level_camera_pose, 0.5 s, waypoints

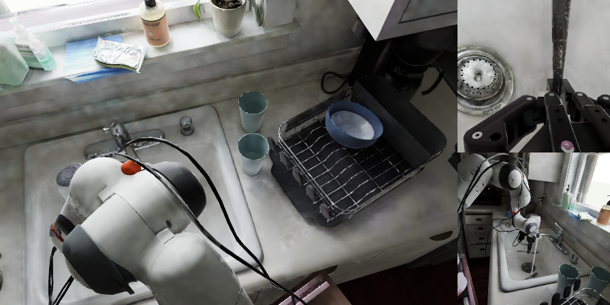R -377 1107 350, 1 100 -8, -100 1 6, 11. Camera 993, 0 87 49, 100 0 0
R406777337501600492400501506011

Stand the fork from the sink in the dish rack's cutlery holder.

R407732339500600493400501509000
